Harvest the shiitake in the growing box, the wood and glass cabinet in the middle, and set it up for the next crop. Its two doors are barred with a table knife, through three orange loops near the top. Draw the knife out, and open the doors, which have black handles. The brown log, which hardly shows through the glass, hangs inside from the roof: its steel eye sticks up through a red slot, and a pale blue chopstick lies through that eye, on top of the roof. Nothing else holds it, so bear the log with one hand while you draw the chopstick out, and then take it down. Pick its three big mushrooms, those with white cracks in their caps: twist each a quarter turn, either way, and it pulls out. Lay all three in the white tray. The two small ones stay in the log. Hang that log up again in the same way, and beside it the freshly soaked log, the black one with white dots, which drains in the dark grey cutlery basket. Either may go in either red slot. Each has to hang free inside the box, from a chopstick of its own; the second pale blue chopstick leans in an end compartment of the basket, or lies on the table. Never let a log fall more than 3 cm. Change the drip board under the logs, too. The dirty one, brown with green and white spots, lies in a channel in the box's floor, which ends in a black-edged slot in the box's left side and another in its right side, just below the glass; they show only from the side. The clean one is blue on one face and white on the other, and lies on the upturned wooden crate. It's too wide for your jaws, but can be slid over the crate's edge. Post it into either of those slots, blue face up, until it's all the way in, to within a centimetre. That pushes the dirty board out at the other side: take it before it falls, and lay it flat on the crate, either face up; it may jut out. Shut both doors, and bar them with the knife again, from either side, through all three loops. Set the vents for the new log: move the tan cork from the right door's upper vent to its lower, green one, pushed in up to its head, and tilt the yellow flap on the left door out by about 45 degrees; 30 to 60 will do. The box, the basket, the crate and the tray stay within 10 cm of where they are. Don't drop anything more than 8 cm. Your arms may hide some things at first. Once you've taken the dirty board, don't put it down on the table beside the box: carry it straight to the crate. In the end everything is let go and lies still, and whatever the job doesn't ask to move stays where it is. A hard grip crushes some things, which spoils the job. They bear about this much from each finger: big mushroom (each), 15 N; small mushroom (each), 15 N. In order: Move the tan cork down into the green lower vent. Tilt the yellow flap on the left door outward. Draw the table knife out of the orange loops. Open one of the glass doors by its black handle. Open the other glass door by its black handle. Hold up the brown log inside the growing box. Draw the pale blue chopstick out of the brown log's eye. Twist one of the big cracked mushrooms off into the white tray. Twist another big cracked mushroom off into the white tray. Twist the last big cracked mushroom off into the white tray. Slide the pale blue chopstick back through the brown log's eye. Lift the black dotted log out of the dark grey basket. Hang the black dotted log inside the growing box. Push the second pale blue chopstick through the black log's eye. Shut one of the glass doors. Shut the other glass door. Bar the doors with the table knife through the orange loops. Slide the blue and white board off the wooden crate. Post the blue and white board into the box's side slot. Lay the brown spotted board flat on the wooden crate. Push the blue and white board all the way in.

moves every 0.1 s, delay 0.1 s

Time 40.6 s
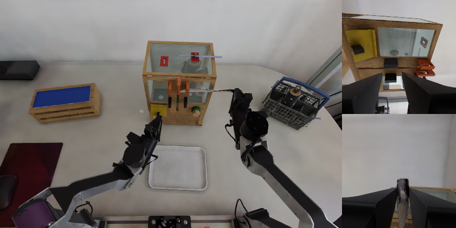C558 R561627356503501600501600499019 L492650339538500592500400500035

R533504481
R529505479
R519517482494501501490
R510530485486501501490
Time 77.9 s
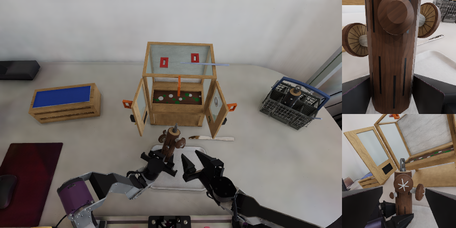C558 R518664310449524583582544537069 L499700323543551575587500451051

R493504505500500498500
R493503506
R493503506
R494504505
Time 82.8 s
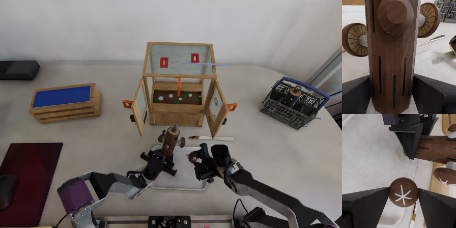C558 R524693315448570549475433570046 L498700323542551575587500451051

R502511500497499498500
R499510500
R499508501
R499509500
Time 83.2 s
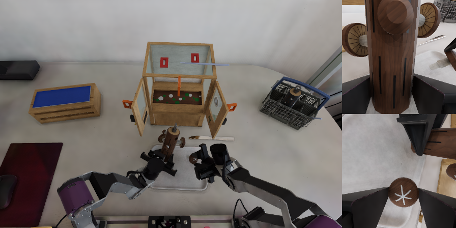C558 R525697315449573546473435571046 L498700323542551575587500451051

R500509499
R500510498
R500507498
R500504499
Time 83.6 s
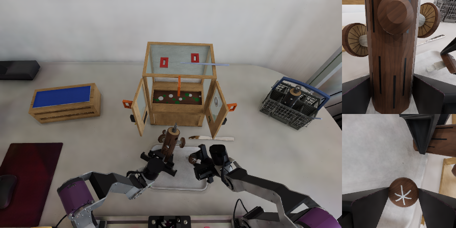C558 R525700315449572546473435571046 L498700323542551575587500451051

R500502499
R500502498
R500502498
R500502499
R500502498
R500502498
R500502499
R500502499
R500502498
R500502498
R500502498
R500502498
R501502498
R501502498
R500502499
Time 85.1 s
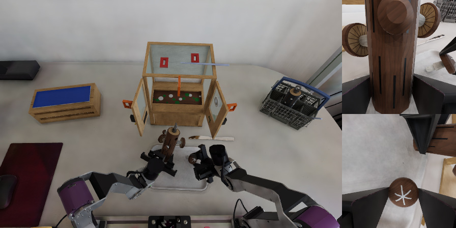C558 R525700316449572547473435571046 L498700323542551575587500451051

R500502499
R500502499
R500502499
R500502498
R501502498
R501501498
R501501498
R501501498
R501502498
R501501498500500500524 L501496500500504497490
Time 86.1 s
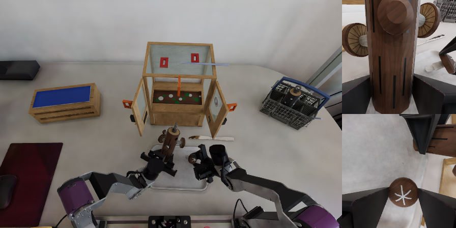C558 R525700316448572547473435571046 L498700323542551575587500451051

R501501499500500500524 L503493500500508493490
R500500500500500500513 L500491502501509492490
R499499501 L498491504501508492490
R504486497 L498492503500508492490
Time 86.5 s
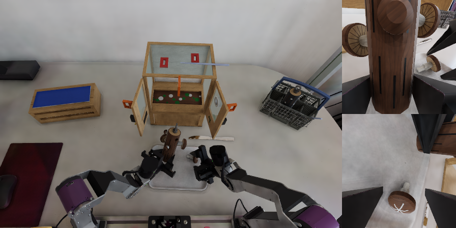C558 R525701315449572546473435571068 L501698322556546569580492440051

R509473493 L499492503500508492490
R508460494504500504500 L499493502500508492490
R507456496506499506500 L499493502501507492490
R500461501510497509500 L499493503501508493490
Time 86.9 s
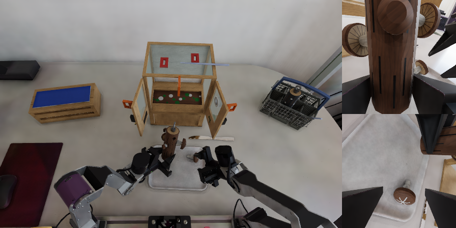C558 R529694310448573543472437573068 L502694322570538560570483430051

R495468505514497513500 L499494502500509493490
R493474505514496515500 L499493503500508492490
R494479502513496514500 L500493504500508492490
R494479503513496514500 L499496504500504495490
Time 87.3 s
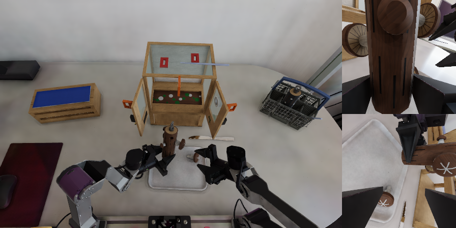C558 R527682311433555550481422560068 L503691321582530550557476421051

R494479502512496514500 L497500505
R495480502511496514500 L498500502
R495481502511496513500
R495483502511496513500
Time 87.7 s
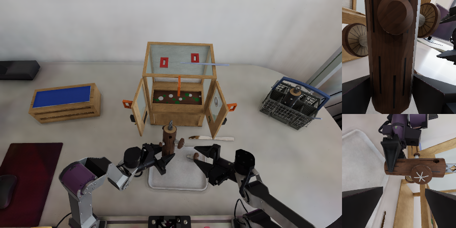C558 R524672312421531553494410544068 L503690322583527548554475420051

R494484502510496513500
R497493501505498508500
R495501503501499503500
R492501505
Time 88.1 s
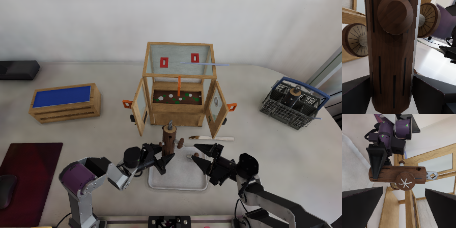C558 R522667313415513552506406533068 L502690322583527548555475420051

R491500505
R492497506501500501500
R493496506
R493497506501500502500
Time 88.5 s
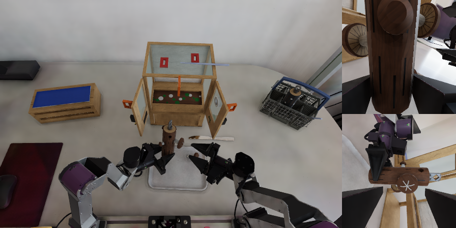C558 R519668314415513551506406534068 L502690322583527548555475420051

R493497505
R494499505
R497498503
R499497502
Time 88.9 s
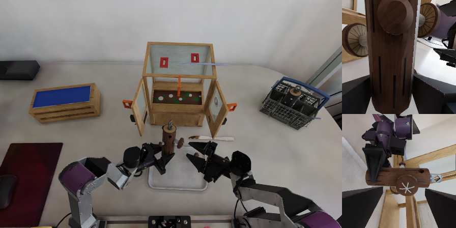C558 R517668315414512550506406534068 L502690322583527548555475420051

R499496502
R499497502
R500496502
R500497502
R500497502
R499497501
R499497501
R500497502
R500497502
R500497502
R500497501
R500497501
R500497501
R500497501
R500497501
R500498501
R500498501
R500498501
R500497501
R500497501
R500498501
R500498501
R500498501
R495498508501495501495
R491497514501490502495
R489500516500494501494
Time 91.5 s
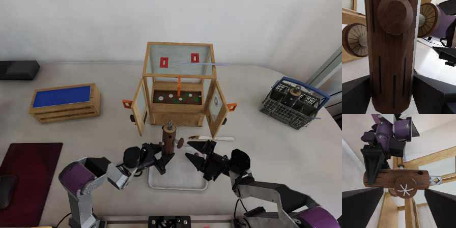C558 R515667316412511546506406533066 L502690322583527548555475420051

R487502513500498501494
R485502509501499500494
R484502508500500500494
R490500505500500500494
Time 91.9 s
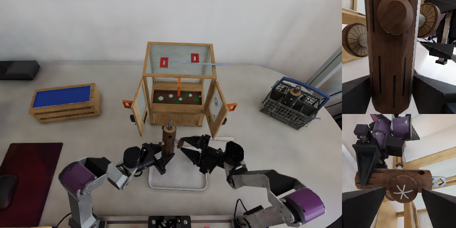C558 R510668321410510543505406533057 L502690322583527548555475420051

R496500502500500500494
R499499501500500500494
R499499501500500500494
R500499501500500500494
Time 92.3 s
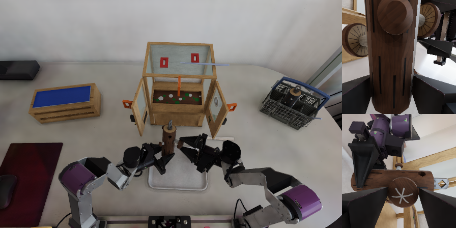C558 R509668322410510543505406533049 L502690322583527548555475420051

R500499500500500500494
R499499500501500500494
R499500500500500500495
R500500500479502511495
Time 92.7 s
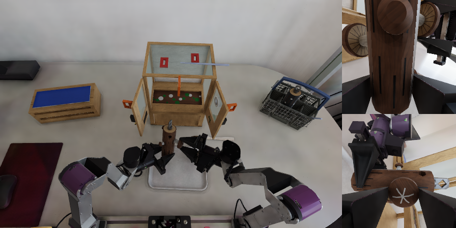C558 R509668322410510543505406534046 L502690322583527548555475420051

R500499500458505521507
R500500500453505523500
R500499500453505523500
R500499500452505524500
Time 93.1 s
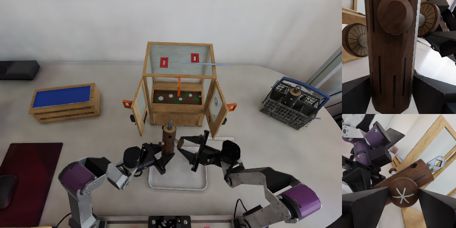C558 R509668322410510542531447579046 L502690322583527548555474420051

R500499500452505524500
R500499501453505523500
R500499501453505523500
R499500500474503513500
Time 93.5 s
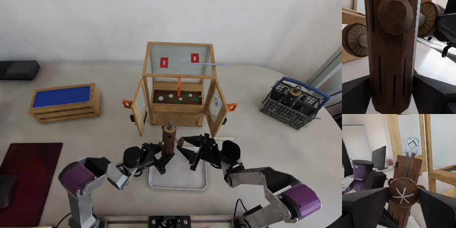C558 R509668322410510542543526587046 L502690322583527548555474420051

R499500500495501503500
R507499497
R515498494
R520498492
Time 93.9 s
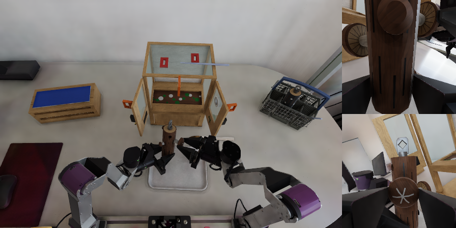C558 R510668321409509541541541582046 L503690322584527547554474420051

R521497492 L499501502
R503510490496499494500
R486522489491495488500
R486514492493495491500
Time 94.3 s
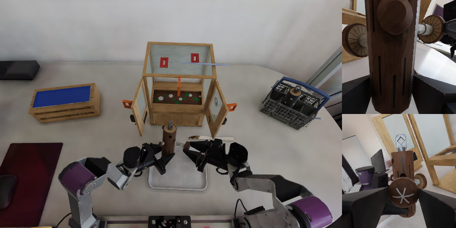C558 R514672318410517540543543579046 L502690322583527548554475420051

R485510495495496492500 L492494498505502501490
R480518493492494488500 L484487496509504501490
R477523493489492486500 L481480494512505500490
R478521497490492486500 L481478494513505500490
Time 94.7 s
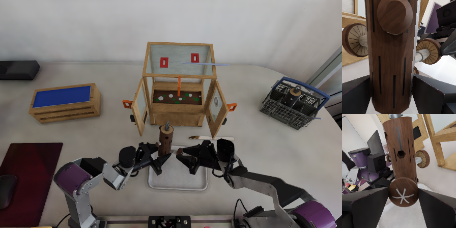C558 R508679314411536530544546577046 L498689322584526548553481418051

R480520502490491485500 L480479493512505500490
R483522504489491484500 L482475493513506500490
R485519508490491485500 L481475495513505500490
R484515511491490486500 L478480496511503500490
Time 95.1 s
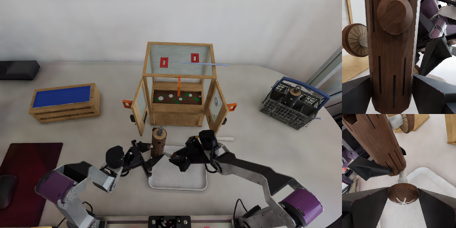C558 R501688313419557511545548576046 L491681319587519545546497411051

R486515511492491488500 L479485496509503501490
R488515510494493491500 L482488496508503501490
R492514507496495492500 L485490497506502501490
R495508504498497495500 L491496498
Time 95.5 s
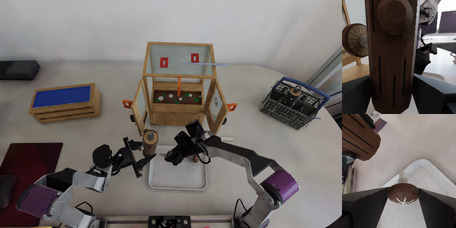C558 R497695316429570496544549575046 L484675318589514543542510410051

R497507502 L493497498502501500490
R498508502 L493497496503502501490
R499509501 L493496497
R499509500 L494496497502501500490
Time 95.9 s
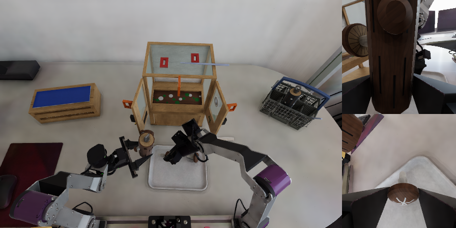C558 R496698317431572494544549575046 L481672317590512542540515410051

R500508500 L494497497502501500490
R500509499 L494498498502501501490
R500508500 L494498498502501501490
R500505500 L497499498
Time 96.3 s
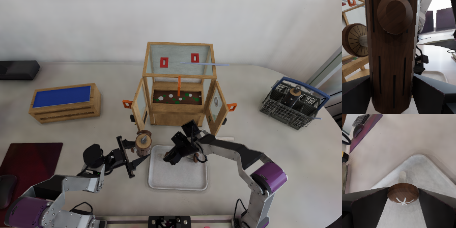C558 R495700317430572494544549575046 L479671316590511542539519410051

L499501498
L500502498
L500503498
L500503498
L500503498
L500503499
L500502499
L500502499
L500503499
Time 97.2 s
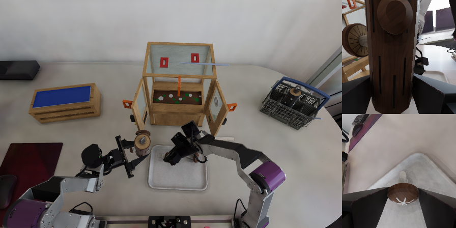C558 R495701317431572494544548576046 L478670316590510542539520410051

L500502499
L500502499
L500502499
L500502499
L500502499
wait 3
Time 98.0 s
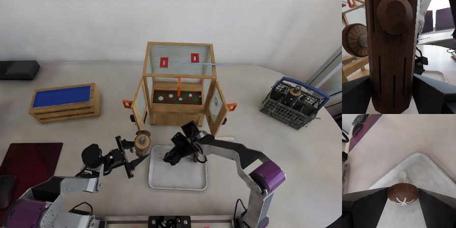C558 R495701317431572494544548576046 L478670316590511541539519410051

hold
R500499500500500500524 L498499500506503501490
R500500500500500500524 L497498501513506503490
R500500500500500500513 L496498504516507503490
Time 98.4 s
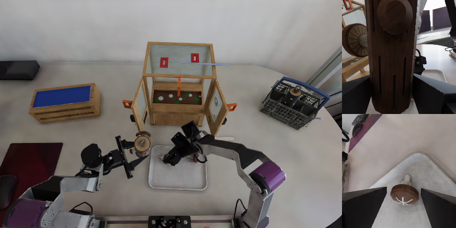C558 R495701317431572494544548576062 L478670316592510539535526410051

L495498505516507503490
R507487500 L495498505515506503490
R513474500 L496498504515506503490
R515464502 L499499504515507502490
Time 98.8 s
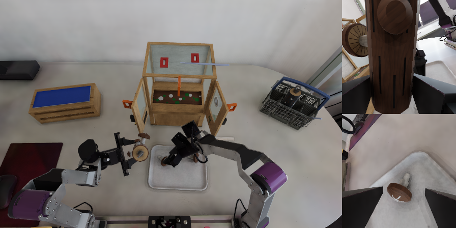C558 R497700316432573493544548576069 L476668316595506530524549416051

R514460503 L502499504515507502490
R508458501500499499500 L504501503513505502490
R502457498499498498500 L506501502510505501490
R499458498499498498500 L507502501509505501490
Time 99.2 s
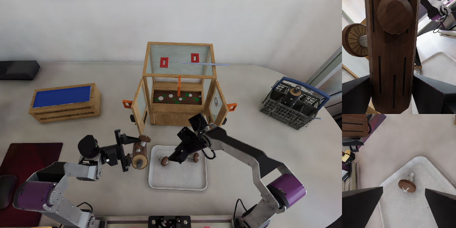C558 R502686316433574491544549575069 L477667318597503523515568428051

R499458498500498497500 L509502500509505501490
R500459498500498497500 L511502499509505501490
R499458497500497497500 L512502499510505501490
R499459497499497497500 L514502499509505501490
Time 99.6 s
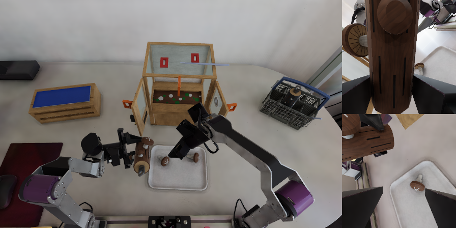C558 R503671314438577487544548576069 L480667318598502518509579439051

R498458497499498497500 L516502499509505501490
R499459498500498497500 L516503499509505500490
R499462498500498497500 L516503499509505500490
R499468498499498497500 L514504500507504501490
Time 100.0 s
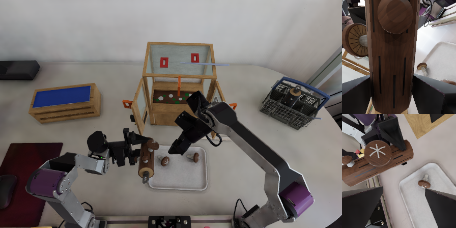C558 R503656312442580484544547576069 L485666318599500511505588453051

R499475498499498498500 L512503500505503501490
R499480499499499498500 L510503500503502500490
R500484500 L508503499502502500490
R499488500500499499500 L506503499
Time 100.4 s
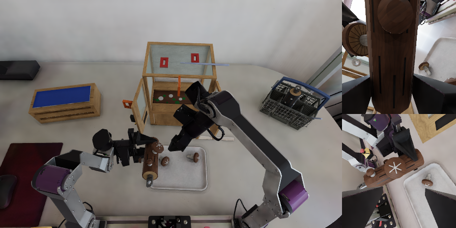C558 R503647311445581482544547577069 L489667318600500507502592461051

R497496499 L508502500502502500490
R495501498 L509503500504503501490
R494504497499500498500 L510503500504503501490
R494504497 L510503499503502500490
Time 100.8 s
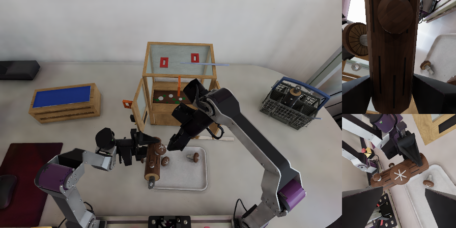C558 R501645310446582481543546578069 L491667318600500504501595468051

R494504497 L510502499504502500490
R495503498 L509503499503502501490
R498502499 L506503500
L503502499
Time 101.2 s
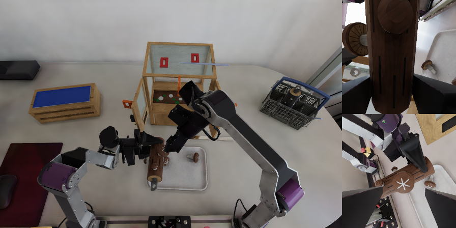C558 R499646309446582481543546578069 L494667318600501501500597475051

L502502499
L502502499
L501502499
L501502499
L501502499
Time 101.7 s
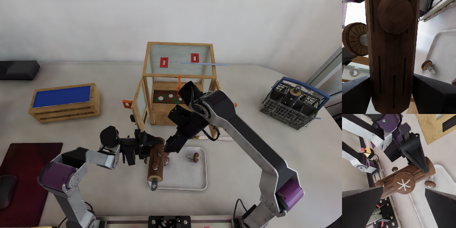C558 R499646309447582481543546578069 L494667318600501501500597475051

L501502499
L501502500
L501502499
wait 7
R496507498499499499495
R492514496499498498495
R490518496499498498494
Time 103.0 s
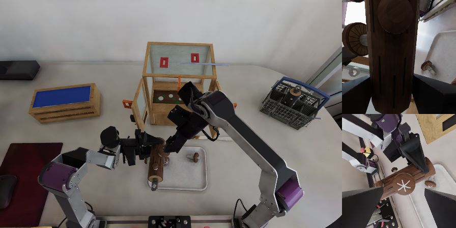C558 R499647309447583481544546577066 L494667318600501501499596474051

R490516496499499499494
R491515496499500500494
R491514496500500500494
R495509497500499500494
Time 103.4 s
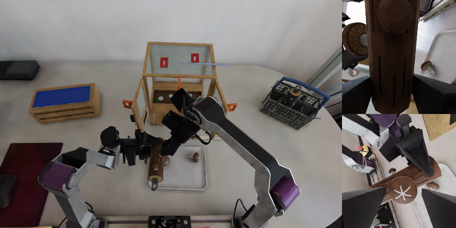C558 R495653308448583480544546577057 L494667318600501501499596474051

R498503498500499500494
R499500499500500500494
R499499499501500500494
R500499500501500500494
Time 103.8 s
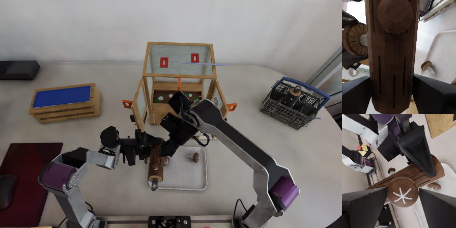C558 R494655307449583479544546577049 L494667318600501501499596474051

R500499500500499501494
R500499500500499501494
R499499499500500501495
R499499499488519496495
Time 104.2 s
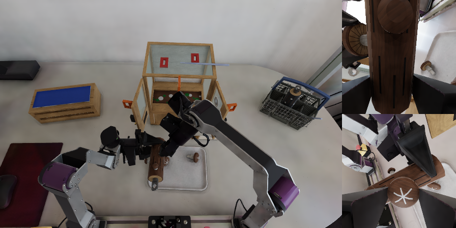C558 R494655307449584479544546577046 L494668318600501501499596473051

R500499500476539491507
R500499500473544490500
R499498500473544490500
R499498500473544490500
